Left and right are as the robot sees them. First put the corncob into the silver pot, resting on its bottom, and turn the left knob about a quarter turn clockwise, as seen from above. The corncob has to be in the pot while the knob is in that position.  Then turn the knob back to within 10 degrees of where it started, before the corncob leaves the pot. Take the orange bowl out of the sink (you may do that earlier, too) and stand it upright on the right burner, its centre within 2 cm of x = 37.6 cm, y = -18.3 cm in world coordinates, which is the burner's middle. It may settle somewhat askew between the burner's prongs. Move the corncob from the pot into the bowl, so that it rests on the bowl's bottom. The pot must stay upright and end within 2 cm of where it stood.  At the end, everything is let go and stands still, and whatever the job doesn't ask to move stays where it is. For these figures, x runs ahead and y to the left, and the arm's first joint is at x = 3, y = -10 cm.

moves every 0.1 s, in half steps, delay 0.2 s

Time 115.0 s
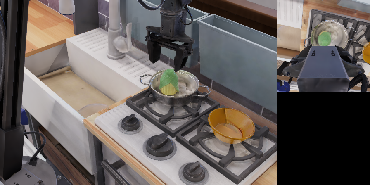C536 R514588393499600498419500559048

R517494505503504497500
R513496502
R513494500
R511492501
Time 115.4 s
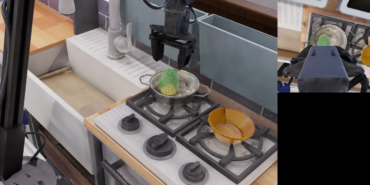C536 R515588395499600498419500558048

R511492501503504497500
R511492501
R511492501503504497500
R513492500503504497500
R512494498
R511494501
R511494501
R511494501503504497500
R511492501503504497500
R510510499
R509528497503504497500
R509520497
R507518495
R509520497
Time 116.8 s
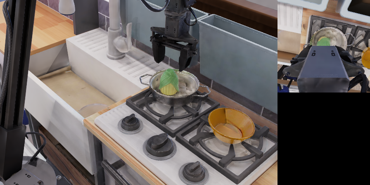C536 R515591395500600499419500558048

R508522497
R508518497
R510508499
R509508497
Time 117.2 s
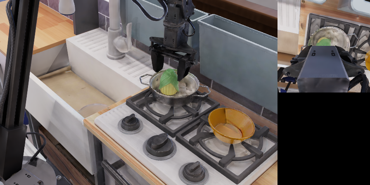C536 R515595395500600499419501558048

R510510499
R510512499
R510512499
R510506499
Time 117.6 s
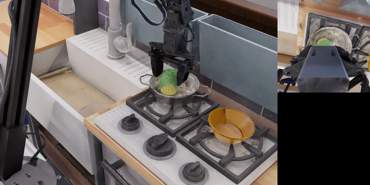C536 R515598394500600499419501558048

R510502499
R511498501
R509498501
R511498501
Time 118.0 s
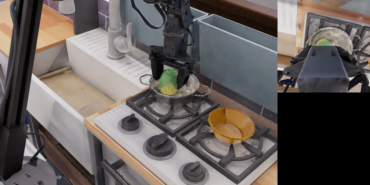C536 R515599394500600499419501559048

R511498501
R511498501
R510496499
R509496501
R506498500
R508498499
R506498500
R506496500
R506498500
R506498500
R506498500
R508498499502504499460
R506498500502504499460
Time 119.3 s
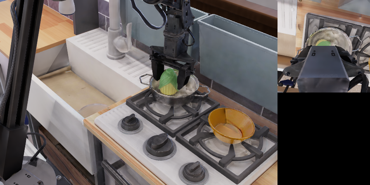C536 R516599394500600499419501559048

R506496500501504497465
R506496500502504499468
R506498500502502499468
R508496499501504497468
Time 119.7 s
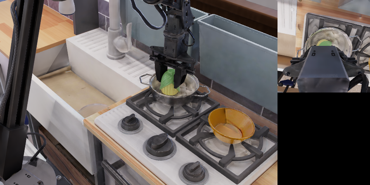C536 R516599394500600499419501559032

R509484501
R510472503503504497490
R511462502505502496490
R511452507507502495490
R514442504505504496490
R513436500505504496490
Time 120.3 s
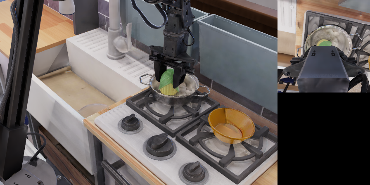C536 R515598394499600497419501559032

R514446493507502495490
R519456489507502495490
R516470492505504496490
R511482496503504497490
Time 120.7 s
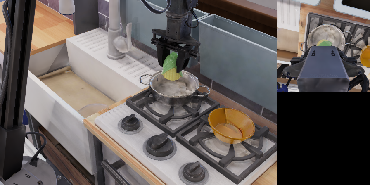C536 R517589393499600498419500558032

R504486501
R504486501
R505488502
R505488502
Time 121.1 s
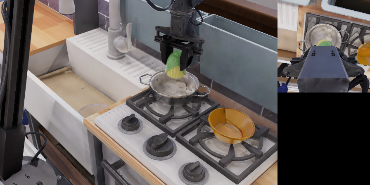C536 R518588392499600499419500559032

R506486500
R506488500
R506486500
R505486502
R504488501
R506488500
R504488501
R522490478
R541494452
R535492460503506497490
R537494455502508499490
R542498450
R542496450503506497490
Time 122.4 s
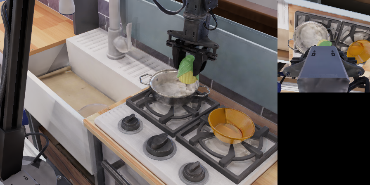C536 R523588386499600499419500559032

R548496443503508497490
R547496439504504499490
R542496445503506497490
R541500448501508497490
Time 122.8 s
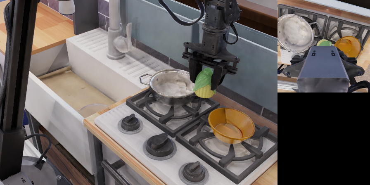C536 R531589376498600498418500557032

R540502450
R527502469
R520506478503506497490
R514516487
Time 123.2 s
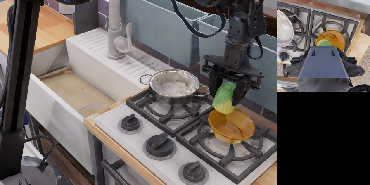C536 R537589367499600499419500559032

R511524490
R507524491
R505522496
R505514496
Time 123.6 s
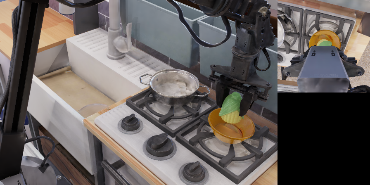C536 R539593365500600500419500559032

R505512496
R505512496
R505512496
R505514496
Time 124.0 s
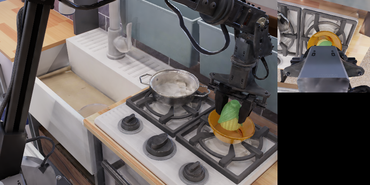C536 R540596365500600499419500559032

R506510498
R505504496
R505498496
R506498498
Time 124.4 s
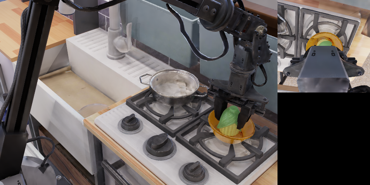C536 R539599364499600499419500559032

R506498498
R506496498
R506496498
R506496498
R506498498
R508496497
R508496497
R505498496
R506498498
R508496497
R506498498
R506496498501502497514
R506496498501502497512
R506496498501504497510
R506498498
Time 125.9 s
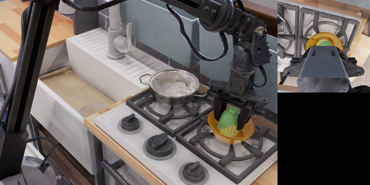C536 R539599364499600499419500559042

R506498498
R506496498
R506468498
R508440497502502495500
R506410498504502494500
R509386497507504489500
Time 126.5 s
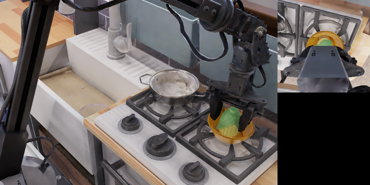C536 R538598363496600497419498559043

R510422499507504489500
R510466499504502492500
R506488498
R506490498
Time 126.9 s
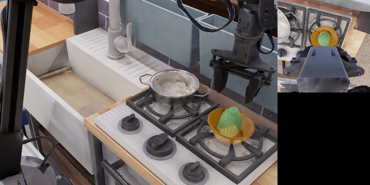C536 R539584364500600500419500559043

R506490498
R506490498
R506490498
R506490498
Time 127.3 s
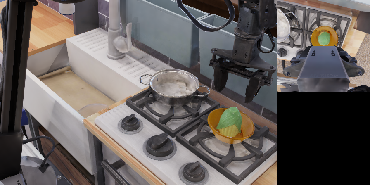C536 R539584364500600500419500559043

R504490499
R505490496
R506490498
R506492498
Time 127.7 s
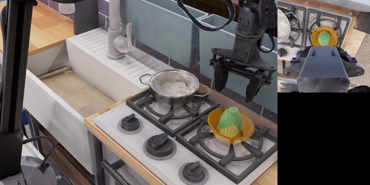C536 R539584364500600500419500559043

R505492496
R506492498
R506490498
R504490499
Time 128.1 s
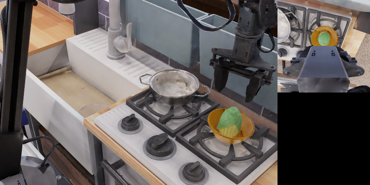C536 R539584364500600500419500559043

R505492496
R505492496
R506490498
R506490498
R506492498
R506492498
R505490496
done
